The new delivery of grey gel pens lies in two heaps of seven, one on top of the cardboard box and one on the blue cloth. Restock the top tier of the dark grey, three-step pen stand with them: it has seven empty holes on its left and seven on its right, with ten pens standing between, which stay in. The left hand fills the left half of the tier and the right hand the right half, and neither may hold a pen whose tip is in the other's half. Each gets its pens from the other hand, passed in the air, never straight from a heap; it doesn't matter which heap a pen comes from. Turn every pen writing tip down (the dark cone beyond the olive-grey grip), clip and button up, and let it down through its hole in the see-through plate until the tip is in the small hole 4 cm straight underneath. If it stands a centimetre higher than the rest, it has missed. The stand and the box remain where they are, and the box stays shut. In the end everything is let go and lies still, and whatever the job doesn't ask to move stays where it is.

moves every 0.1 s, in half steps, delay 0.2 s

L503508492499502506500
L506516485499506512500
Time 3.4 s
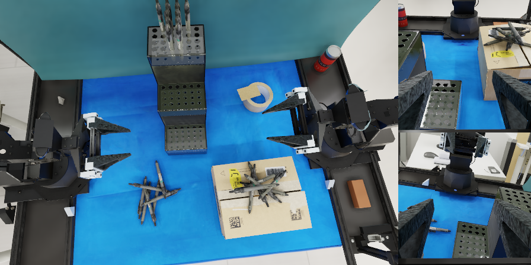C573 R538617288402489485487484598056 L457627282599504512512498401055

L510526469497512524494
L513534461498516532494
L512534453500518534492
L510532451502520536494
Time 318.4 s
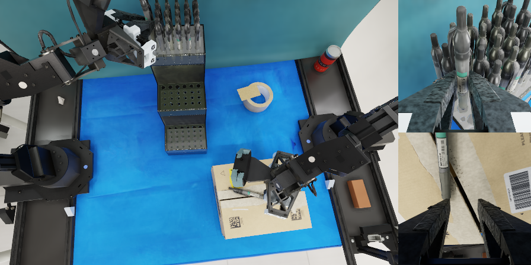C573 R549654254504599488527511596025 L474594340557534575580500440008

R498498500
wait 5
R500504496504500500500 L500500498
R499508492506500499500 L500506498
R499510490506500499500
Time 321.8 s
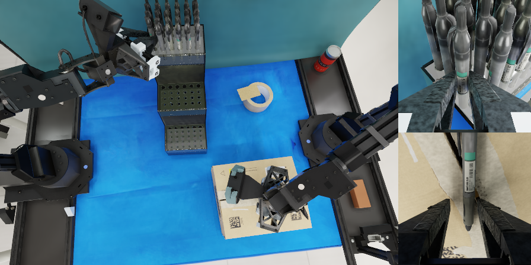C573 R546662248503600497527502596025 L473605340557534575580500440008

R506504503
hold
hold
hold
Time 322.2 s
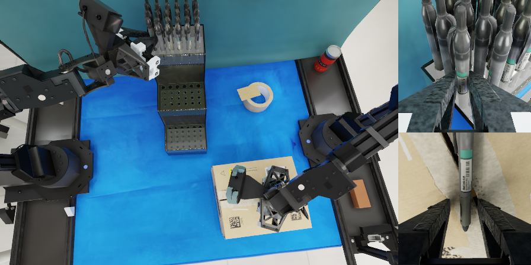C573 R547663248504600498527501596025 L473605340557534575580500440008

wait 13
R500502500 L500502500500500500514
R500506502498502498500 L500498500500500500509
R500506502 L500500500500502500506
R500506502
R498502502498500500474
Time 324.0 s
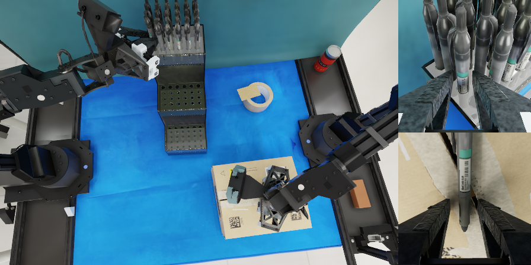C573 R547663248505600498527501596025 L473605340557534575580500440017

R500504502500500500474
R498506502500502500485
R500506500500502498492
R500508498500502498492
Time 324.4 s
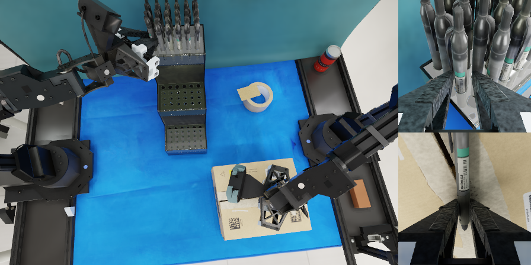C573 R547663249504600497527501596009 L473605339557534574579500439017

R500506498500502498492
R500494500 L493498493
R500482498 L486498480
R494460499498500502492 L477494457
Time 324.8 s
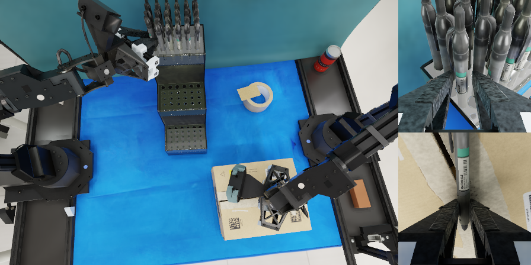C573 R547663249504600498527501596009 L473605340557534574579500439017

R486438498495500505492 L475490435
R465430506490496517492 L491494418
R446432516485492528492 L508498414500500498500
R430436526483492538492 L529502427500498496500
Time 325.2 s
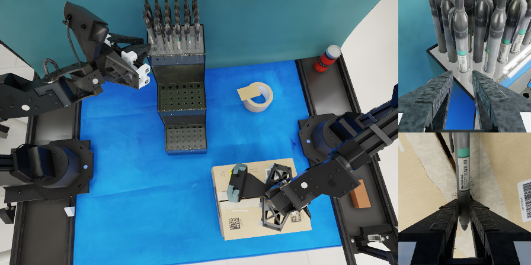C573 R547658249505600498527501596008 L468603333557534575580500440017

R424438533483492544492 L539504440501496494500
R443452524488494533492 L530506467
R449456526492494531492 L532494468503498492500
R446452532494492536492 L537490460503498490500
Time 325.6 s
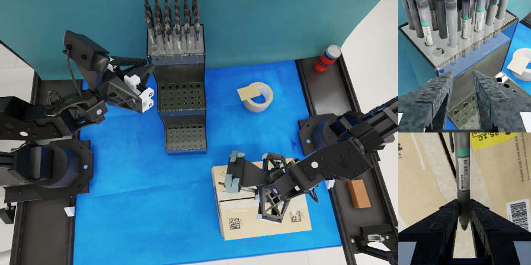C573 R538649253486598490520513597008 L472604321557534575580497441017

R457458527495494530492 L534488464503500492500
R458456535497494530492 L535488460505500491500
R455450539498492536492 L533488458504498486500
R460456534498494530492 L531488461503500488500
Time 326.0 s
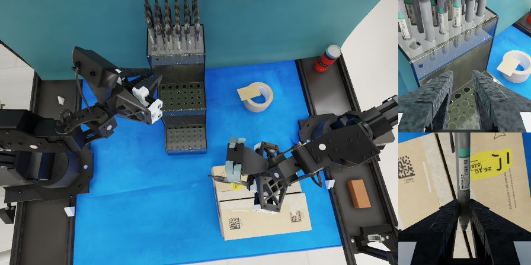C573 R531643257472595486514519597008 L476605316557531576581495441017

R461452538500494532492 L531484457505502489505
R461448544502494534492 L531482455506500487505
R466450536500496530492 L527484461505500489500
R467448542502496530492 L527484455506502487500
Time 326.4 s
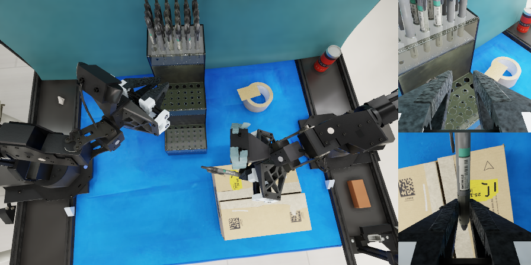C573 R524635263454587483505521598008 L481604309558526577581490442019

R467440544506494537492 L526482453504502484500
R471448539504496531492 L523486458504502486500
R473444543506498531492 L523482454504502486500
R475440545510496535492 L524480450504502482500
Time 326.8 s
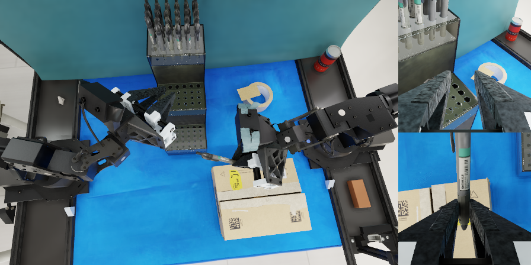C573 R519627269440578483498519598008 L484603303560521577580485442021

R479446542509498529492 L521482456504502484500
R481444544508498531492 L520482452506504485505
R482436546512498534492 L518480448504504482505
R485444543511500529492 L515480457504502484500
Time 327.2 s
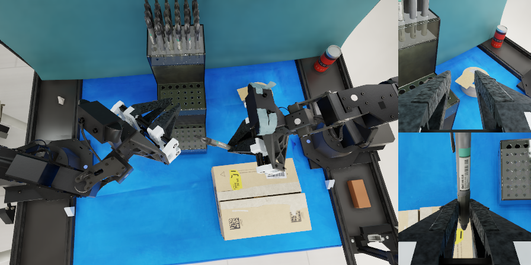C573 R516618276427567485493513599008 L487601296562515577578480441022

R481444540511500527492 L516480450504504482500
R473444539513500530492 L517478442504504480500
R454454531509502523492 L518476436505506476500
R438466517506502515492 L516476429503508476500
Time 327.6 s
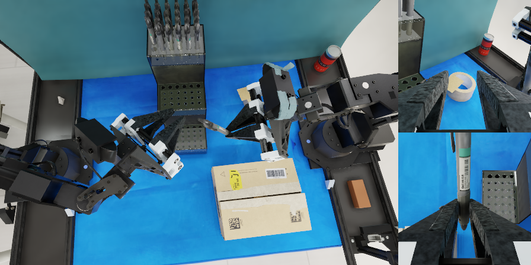C573 R513609282417555489490505599008 L489599289564508576575474439025

R443476505503500508492 L523478456502506480500
R457480505501500506492 L532482484502504486500
R473480507 L535484510503502490500
R483482506 L532488522503500494500
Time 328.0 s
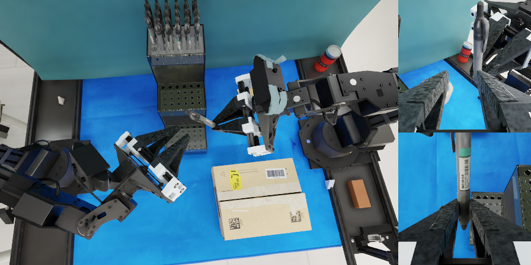C573 R506606284414551491490501599008 L492597280568500574569467436025

R487484505 L525488525
R489482505 L522488519
R489482507 L518488514
R489482505 L513488510
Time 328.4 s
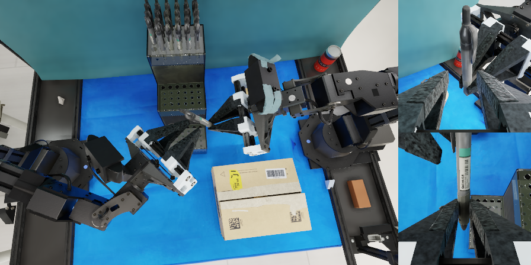C573 R504606284414550491490501599008 L497597283568499573569466436025

R493486505 L511488507
R496494502 L511488507
R498496502 L515488512
L515488512
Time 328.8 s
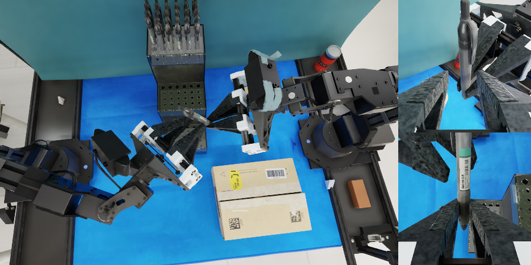C573 R503604285413549491490501600008 L499597285568499573569466436025

L511488509
L506490503
L504490498
L504490498
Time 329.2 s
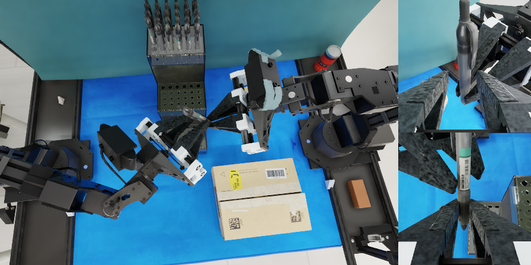C573 R503604285413548491490501600008 L501596287568499573569466436025

L502492498
L502488498
L502492498
L502494500
hold
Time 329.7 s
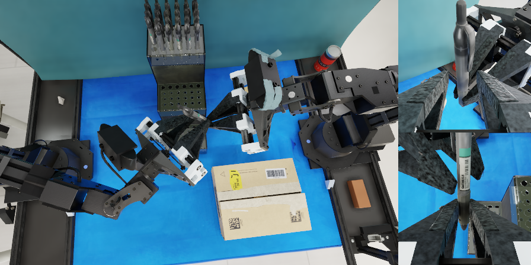C573 R503604285413548491490501600008 L501596287568498573568466435025

hold
hold
hold
L500500500498500500474
L500498498500500498474
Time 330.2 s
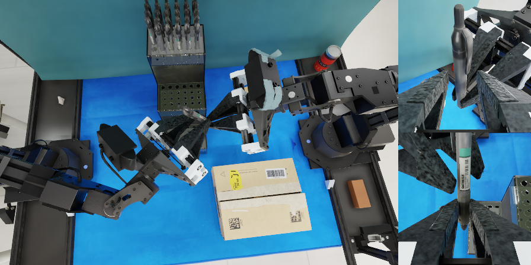C573 R503604285413548491490501600008 L501595287568497573568465436025

L500502500500500500487
L500500498500502500492
L500500498500502500492
L500502498500502500492
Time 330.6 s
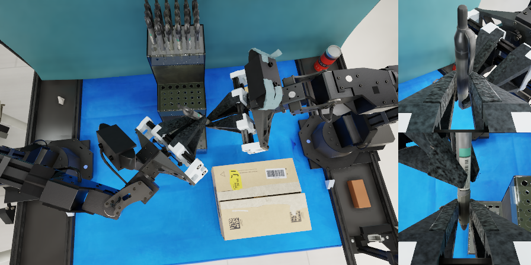C573 R503604285413548491490501600008 L501595287567497574568465436008

hold
hold
R500500500500500500515
R500500500500500500515
R500504500500500500511
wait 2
L496500502
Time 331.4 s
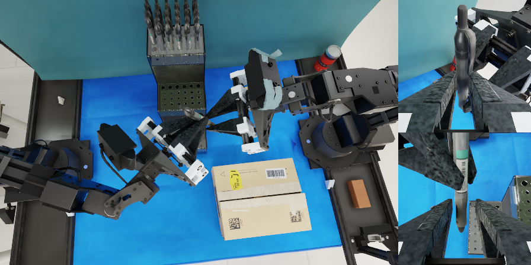C573 R503604285413548491490501600021 L502595286569497573567464435008

R500504500
R514496502
R528486503
R544478505 L490500519499496506492
R552476504 L484500536499492512492
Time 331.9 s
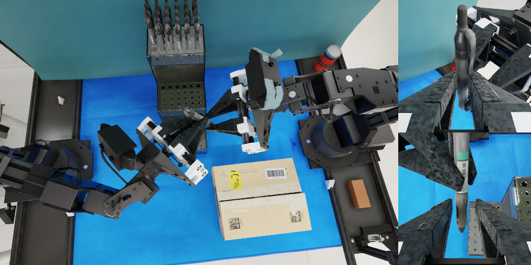C573 R504603285413548491490501600021 L501595287568497573567465435008

R538486500 L473498561498488520492
R522496499 L465498576495488524492
R513502495 L463498576493488523492
R511502495 L459496572493492525492
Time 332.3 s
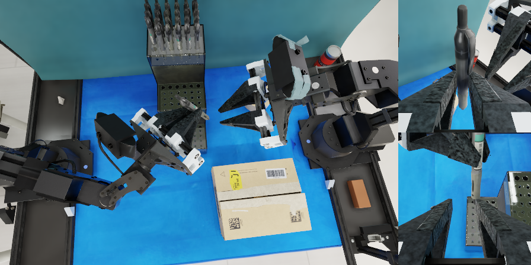C573 R510599286412547492491500600021 L498595293565503576573470439008

R511504495 L458498570493494525492
R511502495 L456496567493494523492
R511504493 L452496565493496523492
R509504495 L448496562493500523492
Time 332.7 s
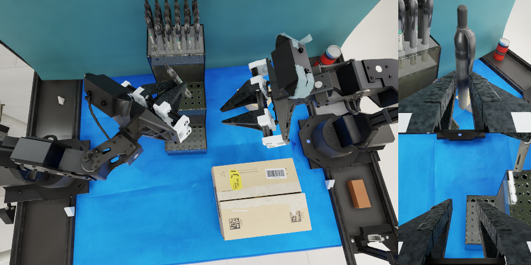C573 R511598287412547492491500600021 L490594306559516579580481444008

R509504495 L449494558491500521492
R509502493500498498505 L447490554494504519492
R509502493500498498505 L444486548494506517492
R511500495 L444480546496508516492
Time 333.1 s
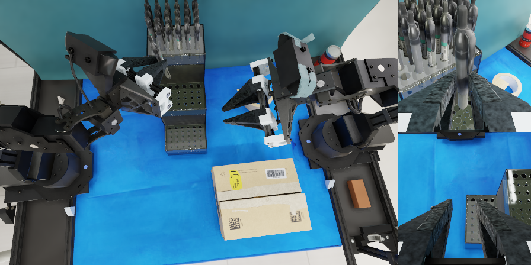C573 R511598287412547492491500600022 L480592317555526579583491445008

R511500495 L456486545496508514492
R511502493 L471490545497508510492
R509504493 L486494535498506504492
R509502493 L505498529
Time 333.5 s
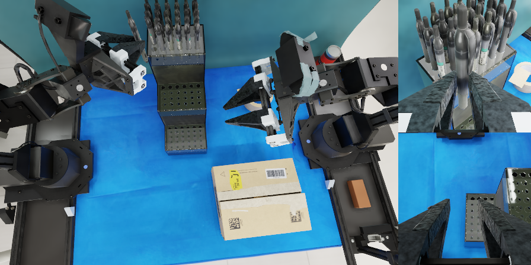C573 R512598287412548492491500600026 L470589325555533576581499441008

R507504493 L519504524
R507504491 L525506523
R507504493 L523504523
R509502493 L522502521
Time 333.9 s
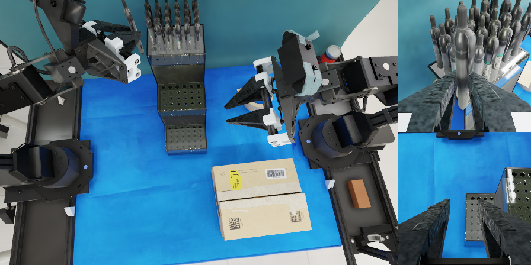C573 R512597287412548492491500600026 L468589329556534575580499440008

R507504493 L518500514
R507504493 L518500514
R507504491 L522500515
R507506491 L522502519
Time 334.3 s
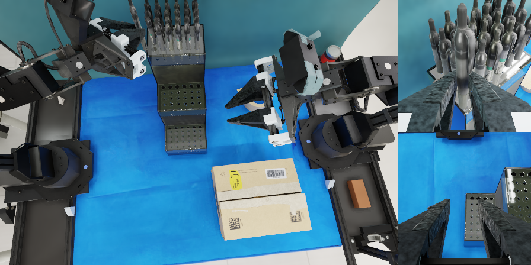C573 R513597287412547492491500600026 L470590332556535575580499440008

R507504493 L518500516
R505502495 L517498510
L513498506
L511496505
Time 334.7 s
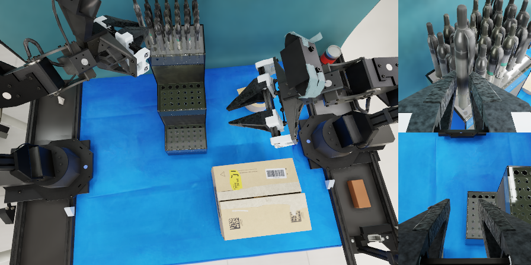C573 R514597286413548491490500600026 L471591334556535575580500440008

L513496506
L513496506
L507496505
L504498502
hold
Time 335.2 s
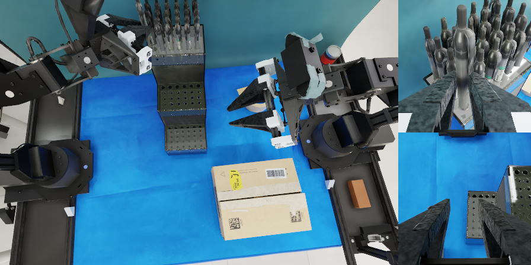C573 R514597286413548491490500600026 L473591334557535575580499440008

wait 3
L500504502502498502492
L502510504
L502514502
L502518500
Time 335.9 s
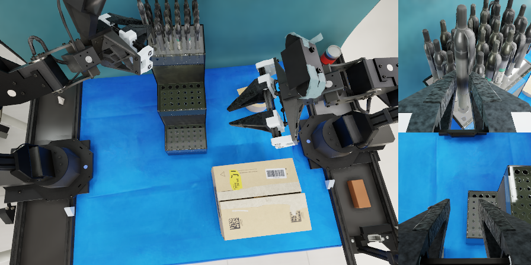C573 R514598286413548491490500600026 L473591335556534575580500440008

L500520500
L500526498
L498524500
L498520500
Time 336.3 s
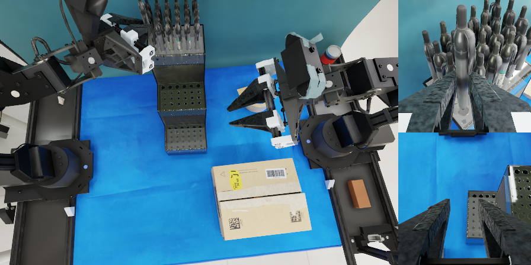C573 R514598286413548491490500600026 L473591335556533576580500440008

L498516500
L498514500
L498514500
L498508500
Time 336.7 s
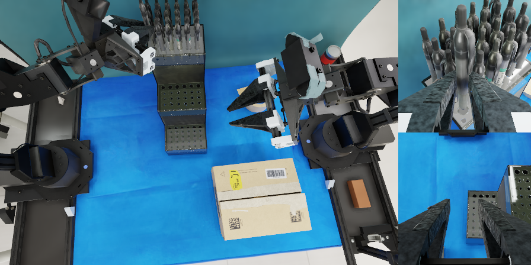C573 R514598286413548491490500600026 L474592335557533575580500440008

L498508500
L498504500
hold
hold
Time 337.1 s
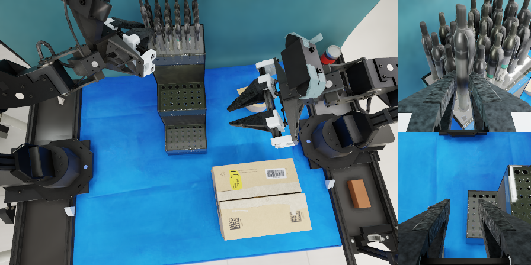C573 R514598286413548491490500600026 L473594335556534575580501440008

hold
L500504498498500498492
L500506498496498496492
L500508498
L500510500
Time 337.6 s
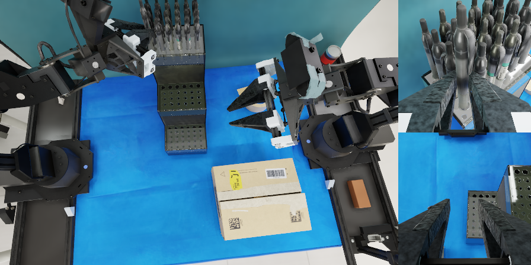C573 R514598286413548491490500600026 L473595335556535575581500441008

L502512498
L502514498
L502510498
L500512498
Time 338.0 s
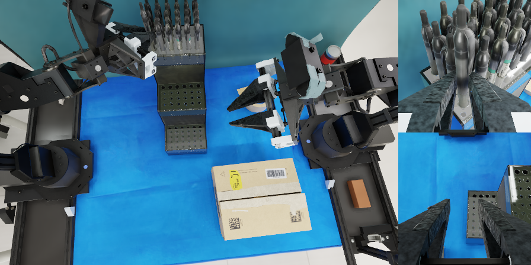C573 R514598286413548491490500600026 L473596335555535576581498441008

L502512496502502500492
L500512498
L502508496
L502512496
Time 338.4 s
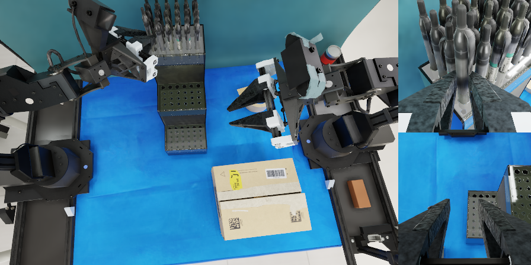C573 R514598286413548491490500600026 L473599336555535576581499441008

L500508496
L502510496
L500512496502502500492
L503508494
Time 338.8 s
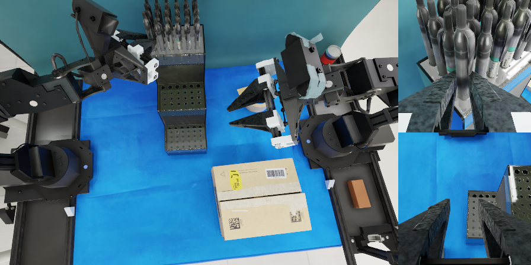C573 R514598286413548491490500600026 L473602336555535576581499441008

L500510496
L502512496502502498492
L500512496
L500504496
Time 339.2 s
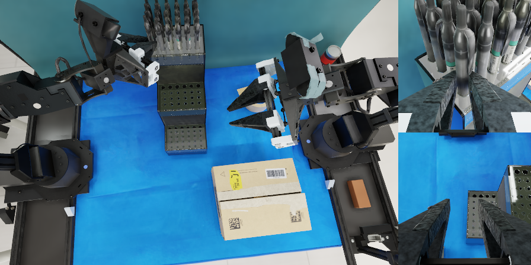C573 R514597286413548491490500600026 L473604335556534576581499441008

L500498496
hold
L500500496
L500500496
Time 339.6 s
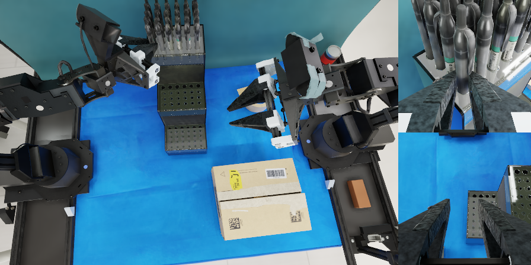C573 R514597286413548491490500600026 L473605335556533576580499441008

L500500496
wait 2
L500500498500502500514
L500500498500502500509
L500500498500500500505
hold
L500496502
hold
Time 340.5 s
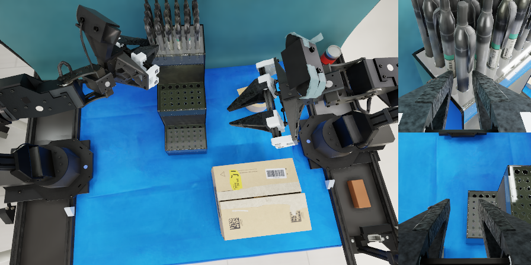C573 R514597286413548491490500600026 L473605335556534575580499441017

L495496491
L490494483
L476484465
L467480454
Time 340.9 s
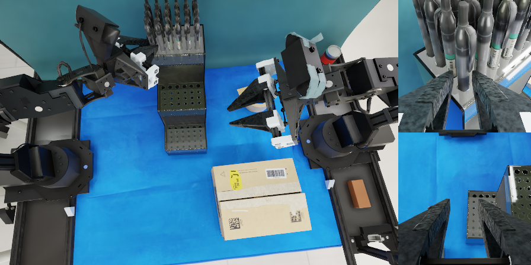C573 R514597286413548491490500600026 L473605334556533576580499441016

L463452451500500502505
L465430454500500502505
L469404458498500498509
L470390460498500496506
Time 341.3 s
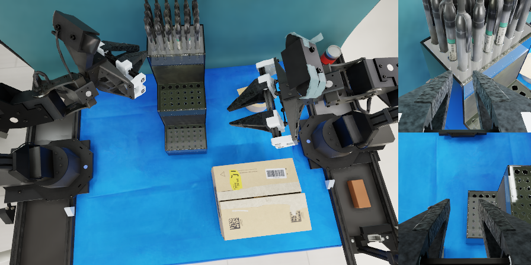C573 R514597286413548491490500600026 L467599327556534576580500440019

L478410467498500498506
L483430476
L493462487
L498482496
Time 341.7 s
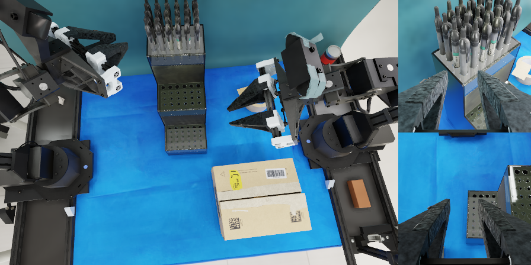C573 R514597286413548491490500600026 L462584320556534575580500440028

L502492500
L504492500
L504494502
L504494500
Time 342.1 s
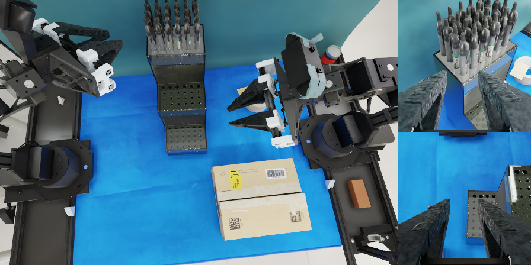C573 R514597286413548491490500600026 L461581319556534575580499440028

hold
L504498502
hold
hold
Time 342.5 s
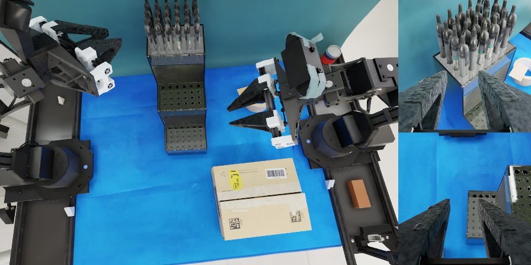C573 R514597286413548491490500600026 L461580319557534575580499440028

hold
hold
hold
hold
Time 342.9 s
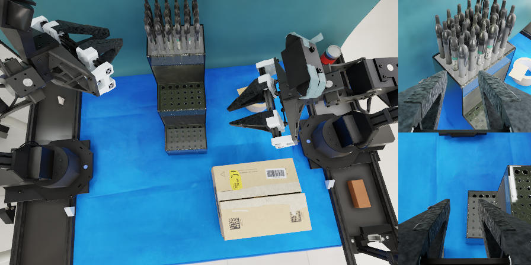C573 R514597286413548491490500600026 L461580319557534575580499440028

hold
hold
hold
hold
